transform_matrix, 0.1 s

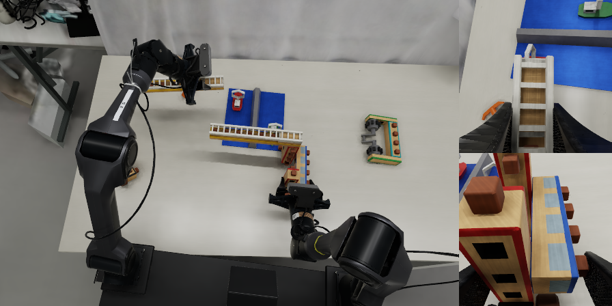R 266 -143 75, 87 2 -48, 2 -100 -1, 74. L 503 149 191, 32 -49 -81, -95 -14 -29, 31. Camera -38 35 950, 39 3 -92, 11 -99 2
right matrix: 0.484 0.017 0.875 0.266 -0.004 -1.000 0.022 -0.143 0.875 -0.014 -0.484 0.075; gripper: 0.074
left matrix: -0.028 -0.946 0.324 0.503 -0.858 -0.144 -0.493 0.149 0.513 -0.292 -0.807 0.191; gripper: 0.031

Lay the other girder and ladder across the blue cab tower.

right matrix: 0.484 0.017 0.875 0.266 -0.005 -1.000 0.022 -0.143 0.875 -0.015 -0.484 0.075; gripper: 0.034
left matrix: -0.046 -0.939 0.340 0.497 -0.844 -0.145 -0.516 0.123 0.534 -0.311 -0.786 0.219; gripper: 0.000
